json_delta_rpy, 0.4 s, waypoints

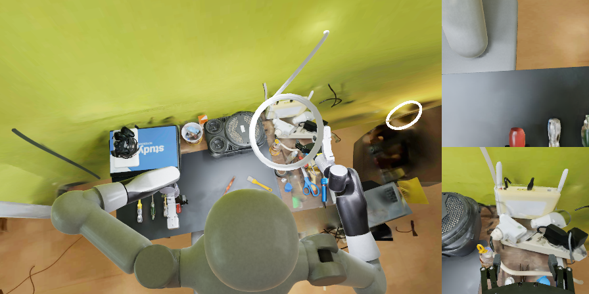R 458 -332 212, 81 14 -57, 16 -99 -2, 69. L 245 241 53, -22 -2 -98, -10 100 0, 20. Camera 33 40 1360, 34 0 -94, -6 -100 -2

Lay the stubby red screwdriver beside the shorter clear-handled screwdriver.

{"right": {"position": {"x": -0.1, "y": 0.1, "z": -0.1}, "rotation": {"roll": -0.1, "pitch": 0.0, "yaw": 0.0}}, "left": {"position": {"x": -3.1, "y": 4.5, "z": -17.3}, "rotation": {"roll": 0.0, "pitch": 0.6, "yaw": -2.0}, "grip": 0.00}}
